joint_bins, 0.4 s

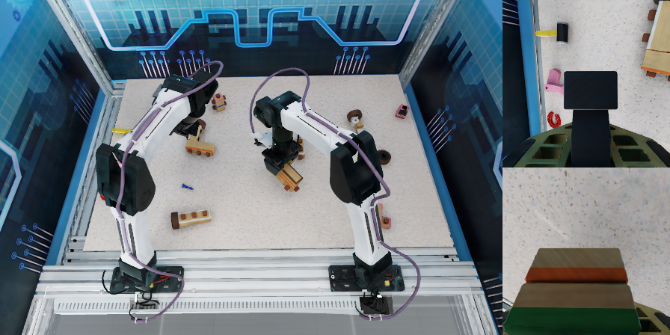R joints 34 124 108 -83 -5 -9, 307 -78 93, -18 -1 -98, 66 -74 -12, 31. L joints -24 113 107 -80 -35 -16, 393 239 188, 28 51 -82, -1 -85 -53, 13. Camera -165 -2 933, 49 1 -87, -1 -100 -2

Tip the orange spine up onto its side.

117 124 124 136 112 155 47 97 114 100 141 128 128 0
